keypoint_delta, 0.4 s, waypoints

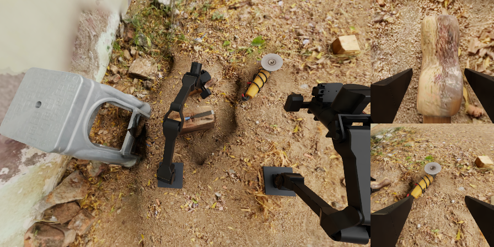R 384 580 241, 5 63 78, 100 -2 -5, 86. L -12 871 468, 30 88 36, 49 18 -85, 86. Camera 909, -14 96 24, 99 15 0

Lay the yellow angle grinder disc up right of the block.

R500500500500499500500499500 L495485495502501496498499504
